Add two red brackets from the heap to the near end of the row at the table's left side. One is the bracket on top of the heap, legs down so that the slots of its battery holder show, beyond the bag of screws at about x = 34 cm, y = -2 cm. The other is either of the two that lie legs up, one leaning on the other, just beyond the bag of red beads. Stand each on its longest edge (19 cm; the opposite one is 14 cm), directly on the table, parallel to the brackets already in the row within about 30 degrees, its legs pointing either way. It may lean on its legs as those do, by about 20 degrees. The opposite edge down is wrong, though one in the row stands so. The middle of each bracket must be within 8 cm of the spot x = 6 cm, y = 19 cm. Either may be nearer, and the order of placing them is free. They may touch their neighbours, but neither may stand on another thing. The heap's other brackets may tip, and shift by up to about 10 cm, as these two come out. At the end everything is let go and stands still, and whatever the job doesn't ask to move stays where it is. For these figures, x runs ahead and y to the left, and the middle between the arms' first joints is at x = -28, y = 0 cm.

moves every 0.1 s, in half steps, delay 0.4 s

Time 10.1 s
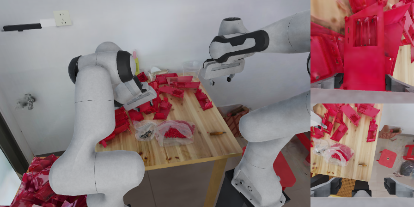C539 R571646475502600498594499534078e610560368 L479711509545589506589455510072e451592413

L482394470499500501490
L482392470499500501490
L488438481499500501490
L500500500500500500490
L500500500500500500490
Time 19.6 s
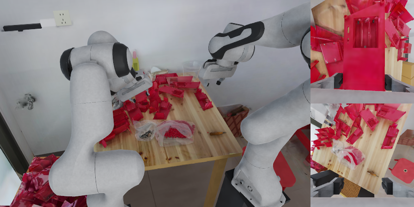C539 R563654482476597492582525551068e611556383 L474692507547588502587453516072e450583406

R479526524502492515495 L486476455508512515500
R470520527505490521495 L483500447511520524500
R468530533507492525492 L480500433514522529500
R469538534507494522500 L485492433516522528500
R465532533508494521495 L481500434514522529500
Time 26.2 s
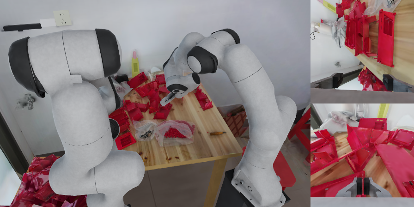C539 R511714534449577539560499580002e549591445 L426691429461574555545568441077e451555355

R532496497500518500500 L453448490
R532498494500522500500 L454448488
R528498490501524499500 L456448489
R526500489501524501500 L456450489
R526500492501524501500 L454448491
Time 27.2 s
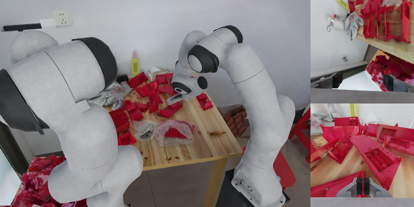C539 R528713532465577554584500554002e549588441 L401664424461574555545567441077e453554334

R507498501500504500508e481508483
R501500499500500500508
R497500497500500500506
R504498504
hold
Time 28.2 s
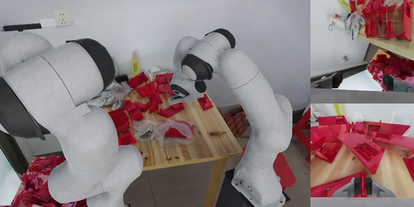C539 R533714530476577559592499538010e542590436 L399662423461574555545567441077e453555332

R495494485510484507522e480500466
R492498479509482505513
R493502481507484507522
R502500489509486505513
R501500490507490504508
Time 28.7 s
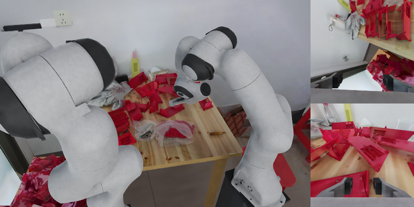C539 R532713527465571561587500549040e542588432 L399662423461574555545567441077e453555332

R496504486506490505513e488506486
R494504486506488505513e487508485
R496506486507488504508
R501504493504494501500
hold
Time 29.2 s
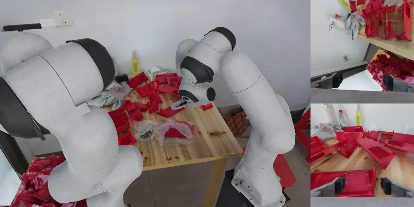C539 R530713523454565561580500560067e540588428 L399662423461574555545567441077e453555332

hold
hold
hold
hold
hold
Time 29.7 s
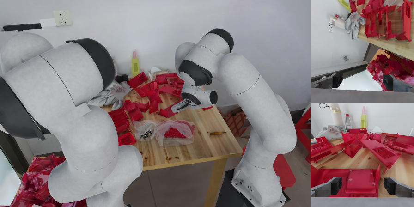C539 R529714521449562560576500565077e538589427 L399662423461574555545567441077e453555332

R497510503
R493518507500502500500
R492522512
R493522510501504501500
R498514509
R497508503
R499502501500500500495
R500500500500500500495
R500500500500500500490
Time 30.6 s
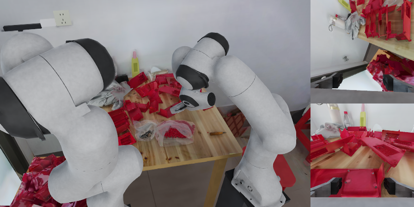C539 R528718523450562561577499563077e536593427 L399662423461574555545567441077e453555332

R499500501500500500490
R500500500500500500495
R500500500500500500490
R500500500500500500495
R500500500500500500495
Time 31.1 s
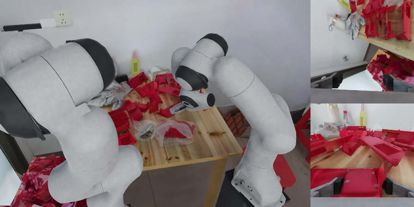C539 R528718523450562561577499563068e535594428 L399662423461574555545567441077e453555332

R500500500500500500495
R500500500500500500505
hold
hold
R507488493
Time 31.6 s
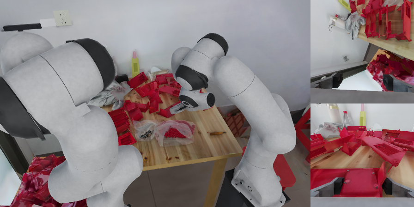C539 R528718523450562561577499563068e536593428 L399662423461574555545567441077e453555332

R513476485
R516464479
R516464479
R512462481
R513458482
R509440490
R505430494
R500424497
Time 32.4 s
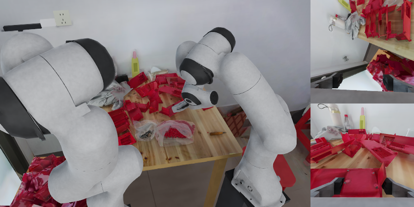C539 R531712519451562561578499563068e540586425 L399662423461574555545567441077e453555332

R500428497
R500460497e522476479
R501488499e498496487
R500508497
R499504499
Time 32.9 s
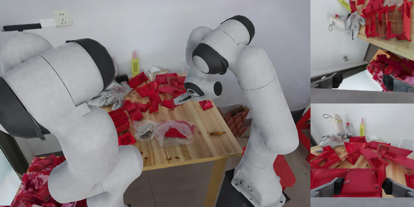C539 R532696518450561561577499563068e550574421 L399662423461574555545567441077e453555332

R500496503
hold
hold
hold
hold
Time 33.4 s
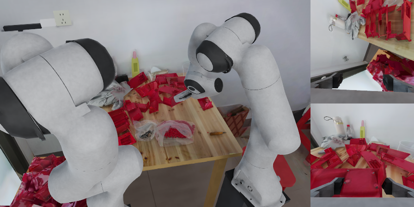C539 R532693518451562561577499563068e552572419 L399662423461574555545567441077e453555332

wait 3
R489494474488492508500
R475486447475482515500
R468476434471476520500
R474474442473478518500
R473482440472478516500
R467484438471478514500
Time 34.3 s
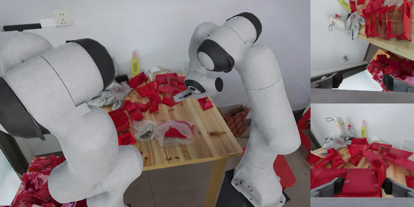C539 R530692514446563556575506566068e554570418 L399662423461574555545567441077e453555332

R467482441471478511500
R470482441468478509500
R469484442468480503500
R467486444467482500500
R466490445467482495500
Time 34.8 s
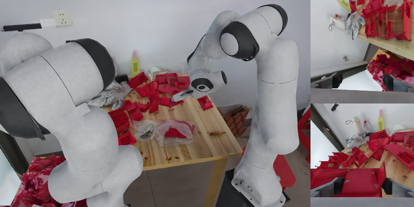C539 R522687498428564526558535574068e569562417 L399662423461574555545567441077e453555332

R465490447467482492500
R465490452468482490500
R464490451468484490500
R464494451468484485500
R461496451471484482500
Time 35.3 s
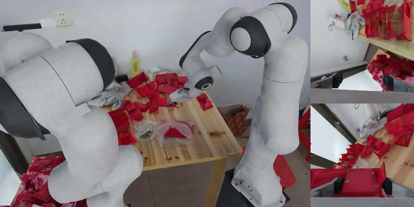C539 R514684482426567493545557569068e575560416 L399662423461574555545567441077e453555332

R458498454473486476500
R461500454476488473500
R460502455480488471500
R458500457480488471500
R458502460482488470500
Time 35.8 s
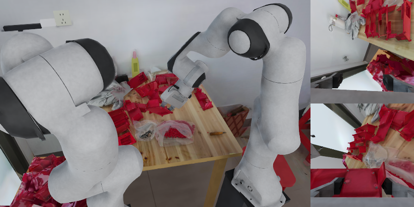C539 R504683467439570462545570556068e571560415 L399662423461574555545567441077e453555332

R458504460483488468500e463518502
R456506460487490467500e465520500
R457506458488492465500
R454506461494494465500
R453508460498494463500
